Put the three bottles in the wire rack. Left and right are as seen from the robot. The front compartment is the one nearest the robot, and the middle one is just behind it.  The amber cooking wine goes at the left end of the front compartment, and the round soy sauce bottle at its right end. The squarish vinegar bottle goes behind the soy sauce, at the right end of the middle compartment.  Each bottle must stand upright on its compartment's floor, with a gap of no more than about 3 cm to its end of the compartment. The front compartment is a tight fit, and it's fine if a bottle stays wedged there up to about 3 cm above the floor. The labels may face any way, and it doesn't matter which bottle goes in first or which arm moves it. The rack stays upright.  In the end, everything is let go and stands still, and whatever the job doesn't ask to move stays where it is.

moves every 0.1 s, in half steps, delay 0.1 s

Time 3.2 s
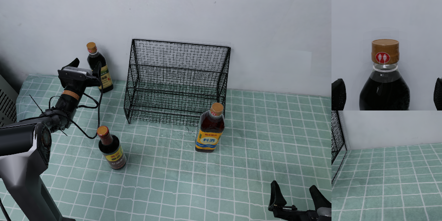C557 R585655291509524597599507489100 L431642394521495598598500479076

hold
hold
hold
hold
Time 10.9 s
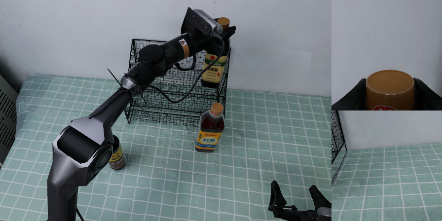C557 R585655291509524597599507489100 L540593378585495552552499415036

hold
L500508502
L500508502
L500508502
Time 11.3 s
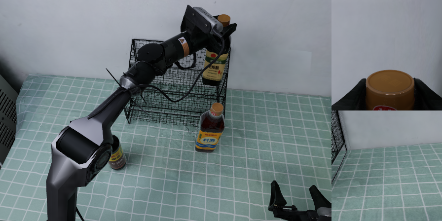C557 R585655291509524597599507489100 L540591378585493552553500415036

L500506502
L500506502
L500506502
L500504502
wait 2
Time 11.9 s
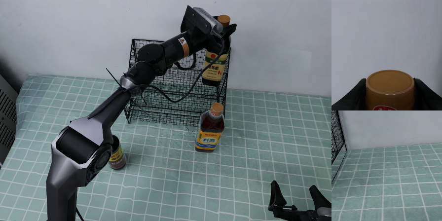C557 R585655291509524597599507489100 L540592378585493552553500415036

hold
L505510506
L511518511
L514534515
L518544516
L513548511
L509550505
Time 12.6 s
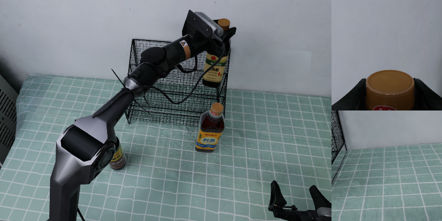C557 R585655291509524597599507489100 L542597380584494553553500415036

L506554501
L508554495
L509556491
L511556489502506498490
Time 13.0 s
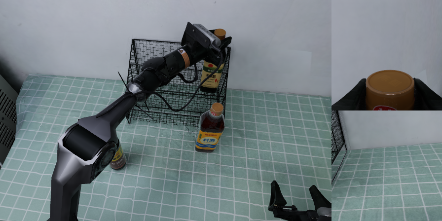C557 R585655291509524597599507489100 L541606382583496556556499417036

L513560487504508498490
L513562487504508496490
L513562485504510496490
L513562485506508495490
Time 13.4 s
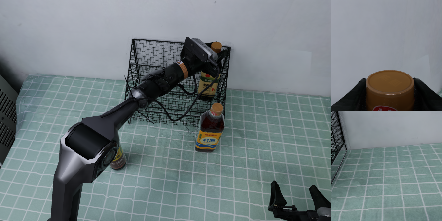C557 R585655291509524597599507489100 L541619382582498557557499418036

L513550485505508493490
L512536483507508493490
L510518483507510491490
L510506483507510491490
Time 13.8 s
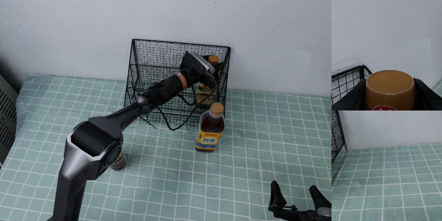C557 R585655291509524597599507489100 L541630382582499557557500418036

L510502483505510491490
L511500485503508494490
L509502487503508494490
L509502487503508494490
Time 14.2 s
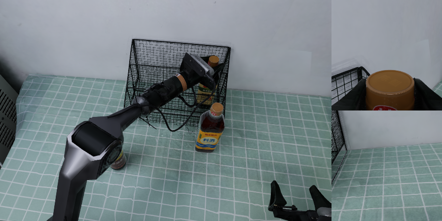C557 R585655291509524597599507489100 L541630381583497556556500417036

L511502487503508494490
L511502487503508494490
L509502489502506496490
L505502491
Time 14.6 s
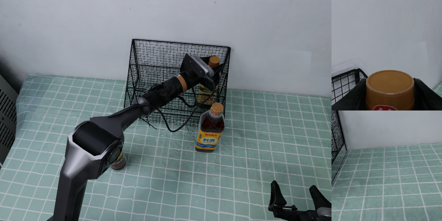C557 R585655291509524597599507489100 L542629381584495554555501416036

L503504494
L504502496
hold
hold
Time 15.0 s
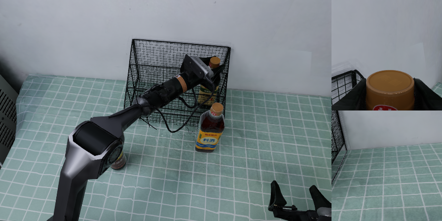C557 R585655291509524597599507489100 L542629380584494553553501416036

hold
L502508500
L500516500
L500522500
L500528500
L500526502498500502540
L500528502496500502540
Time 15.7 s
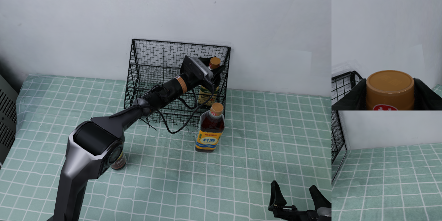C557 R585655291509524597599507489100 L542629379584492553553501415039

L500530504496500504533
L497538510495498509513
L482542506495492511500
L472542501495486511500
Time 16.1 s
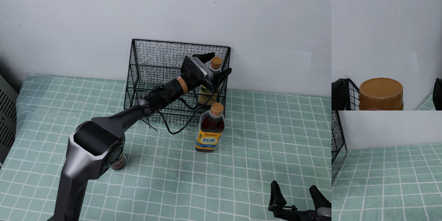C557 R585655291509524597599507489100 L543627378585488551551499414075

L450536487495480511500
L435524474497476510500
L441516474499478508500
L452516479501480508500
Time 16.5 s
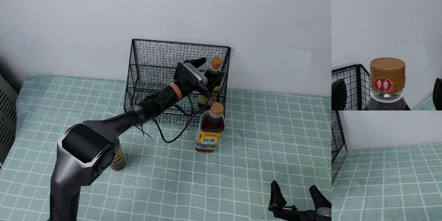C557 R585655291509524597599507489100 L535629374580491559559498419075

L471520491499488508500
L484526498499494508500
L492526501497496508500
L496528502497498510500
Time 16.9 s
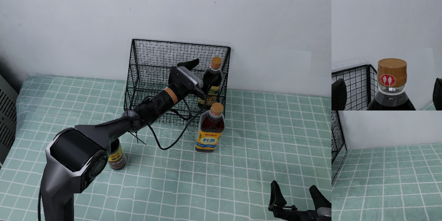C557 R585655291509524597599507489100 L531627372576490564564498423075

L496528502497498510500
L496528502497498510500
L496526502497498510500
L498520504499498508500
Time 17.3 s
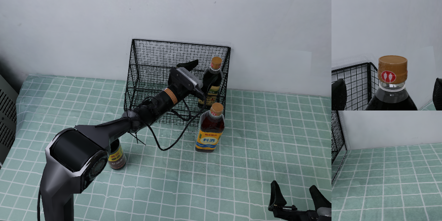C557 R585655291509524597599507489100 L531629372576491564564499423075

L498514502
L500508502
L500506502
L500504500
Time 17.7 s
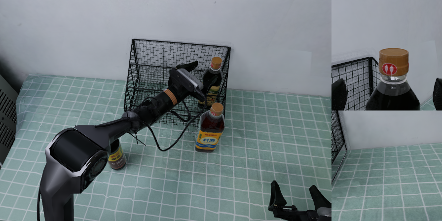C557 R585655291509524597599507489100 L531630372576493565565501424075

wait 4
L493486491500498500500
L486470481500496502500
L472440461500492504500
L460412444500490504500
